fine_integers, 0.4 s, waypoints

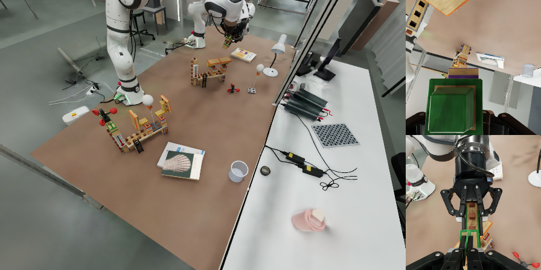R 514 -65 423, -19 67 -71, 97 2 -24, 6. L 501 -16 358, -7 -93 -36, 97 3 -25, 32. Camera 865 -1173 860, -23 55 -80, 89 46 6
51397,-6503,42308,-17699,-16422,-4522,608,50123,-1608,35818,13624,16730,-12171,3191

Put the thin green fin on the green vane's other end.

51623,-6455,41726,-17931,-16402,-4401,0,49905,-1684,35752,13453,16858,-12214,29
